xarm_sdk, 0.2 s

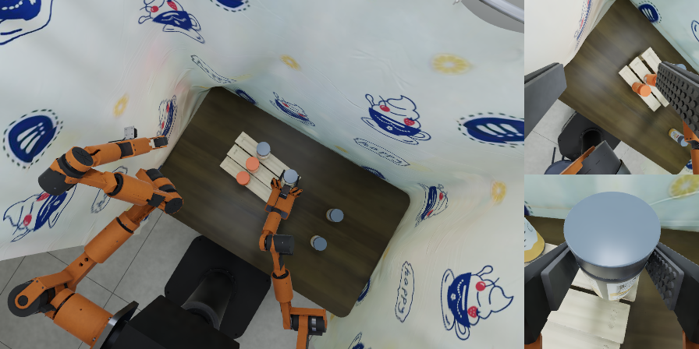R 619 -19 204, 76 10 -65, 13 -99 0, 50. L 460 371 533, 31 2 -95, 63 -76 18, 73. Camera 457 7 1520, 9 5 -100, 51 -86 0
right.set_servo_cartesian([618.7, -19.2, 203.7, -179.6, -49.8, 6.9])
right.set_gripper_position(585)
left.set_servo_cartesian([459.5, 371.2, 532.6, 169.1, -14.3, 42.4])
left.set_gripper_position(850)

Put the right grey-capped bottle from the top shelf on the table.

right.set_servo_cartesian([614.6, -19.0, 217.9, -179.5, -49.9, 7.1])
right.set_gripper_position(445)
left.set_servo_cartesian([459.5, 371.2, 532.6, 169.1, -14.4, 42.5])
